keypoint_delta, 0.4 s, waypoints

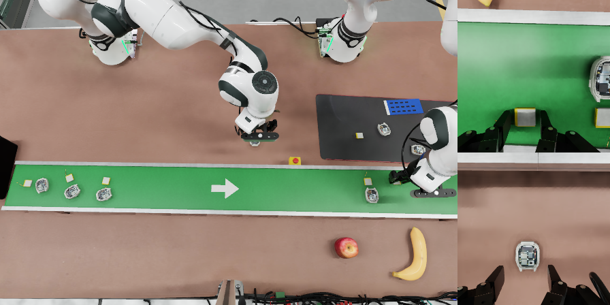R 90 979 425, 0 100 0, -100 0 -1, 58. L 589 961 232, 0 100 1, -100 0 -1, 40. Camera 1055, -1 94 33, 100 2 0

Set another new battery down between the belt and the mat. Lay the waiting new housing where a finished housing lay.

R496476499505500500496499500 L495475503505500498496500498
